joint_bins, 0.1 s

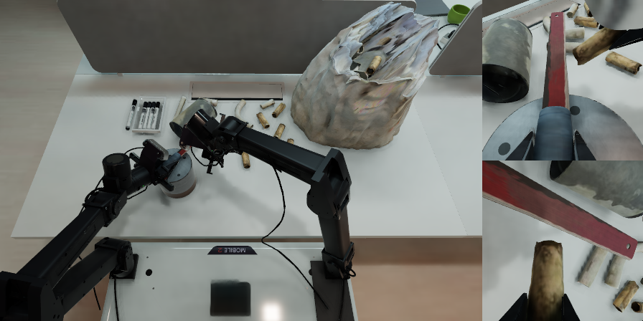R joints 55 112 100 -50 20 -29, 331 52 140, 51 16 -85, 85 -25 46, 23. L joints -10 49 21 2 26 16, 278 179 134, 71 -57 -41, -64 -77 -3, 26. Camera -158 -18 879, 51 -1 -86, 0 -100 1

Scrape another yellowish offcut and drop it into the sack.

128 135 137 125 128 128 0 127 128 129 127 127 128 0
